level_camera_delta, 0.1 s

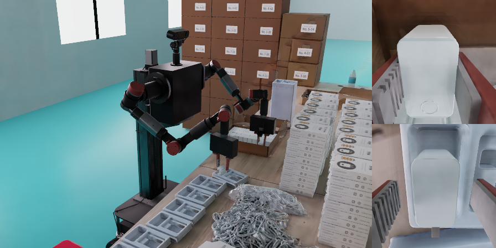R 183 799 1577, -1 100 0, 73 1 -69, 49. L 438 801 1871, 0 100 0, -88 0 48, 28. Base. Camera 859, 0 34 94, 100 0 0

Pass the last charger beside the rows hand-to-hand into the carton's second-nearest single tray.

R501490499500500500499 L500489500500500500472 B500500500
